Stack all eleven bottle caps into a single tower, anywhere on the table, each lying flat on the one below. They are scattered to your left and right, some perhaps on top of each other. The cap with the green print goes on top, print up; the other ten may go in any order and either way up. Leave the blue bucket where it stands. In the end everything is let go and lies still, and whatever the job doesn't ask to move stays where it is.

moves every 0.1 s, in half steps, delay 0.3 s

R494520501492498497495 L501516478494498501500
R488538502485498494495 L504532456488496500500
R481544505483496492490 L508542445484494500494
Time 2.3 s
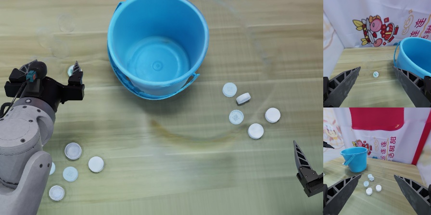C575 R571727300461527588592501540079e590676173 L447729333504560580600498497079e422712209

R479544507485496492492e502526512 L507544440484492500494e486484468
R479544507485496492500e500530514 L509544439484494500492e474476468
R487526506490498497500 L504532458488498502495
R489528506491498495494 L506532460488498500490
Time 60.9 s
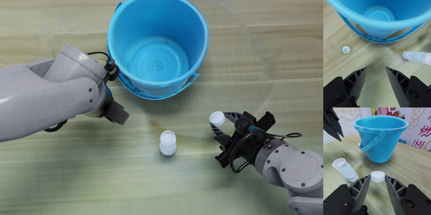C575 R528749310447560560575500566031e622662257 L468747315507599512585500447044e408645267

R488500472510494512500 L467524534502496498500
R478488471518492519500 L462528543505498497500e509500509
R486498474510494514500 L467522532e511494510
R484498473510494514500e494524499 L465520535502500500500
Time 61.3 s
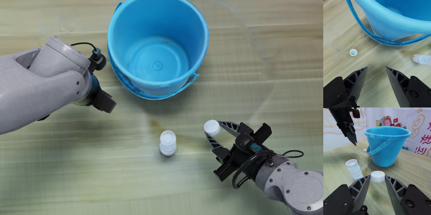C575 R524745306438544564572499570031e622665257 L462751323509598516584501446044e408646267

R480490473518492519500e492530501 L465524547505500497500
R486500474510494514500 L467524534
R487500476508494511500 L474520525502498498500
R485492480512494514500 L478518529
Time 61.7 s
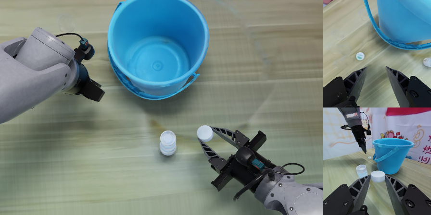C575 R520743302430530565568500573031e621668258 L456756330511598518584500446044e409647269

R486496482510496512500 L476518527502498498500
R488498484507496509500 L481516521
R492498489503498507500 L488510510
R491498491505498507500 L491508509
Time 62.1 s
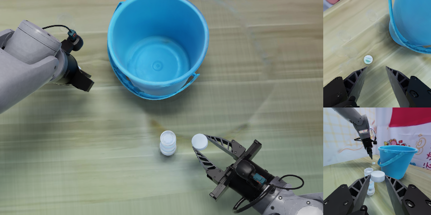C575 R517741297425516564565499576031e619673259 L451760337513597520584500447044e411650270

R490494488507496509500 L490508511502500500500
R492496489505496509500 L488508510
R493498491505498507500 L493508507
R493498491505498507500 L493506507
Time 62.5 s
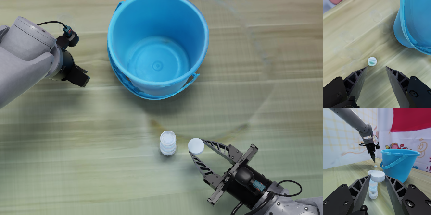C575 R515740295422509563563500578031e617676260 L448761339513597521585501447044e412651271

R491498491505498507500 L493506507500500498500
R493498491505498507500 L493506509
R495498493e499512490 L493506505
R496500497e502506488 L496504501
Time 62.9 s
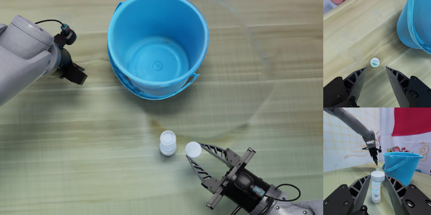C575 R514739293421503561561500579031e616678260 L447762341514597522584500446044e412652272

hold
hold
hold
hold
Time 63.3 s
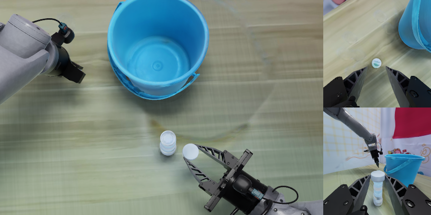C575 R513739292420500561561500580031e616680260 L446763342514597522585500447044e413652272

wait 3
R484502512 L502512502
R468504524 L503524507
R458502528 L505528505
R462504527 L505524505
R469504522 L503520505
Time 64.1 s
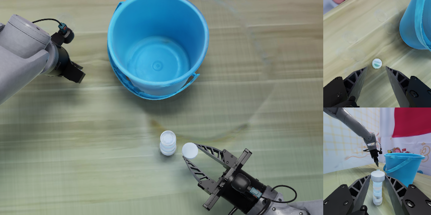C575 R512740294421501561561500579031e615681260 L446765342514597522585500447044e413653272

R473502518 L504518503
R482500512e494512497 L502510502
R487504508e495514493 L502510502
R493514505 L501510504
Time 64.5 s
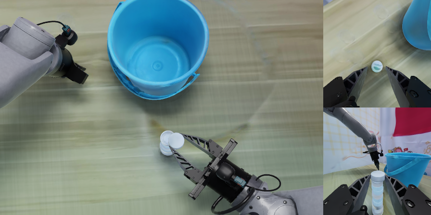C575 R505741299421501561561500579031e611685264 L447770343514597522585500447044e416657274

R493514503 L504510501
R492510503 L504508501
R493506503 L502506502
R496504501 L502508502
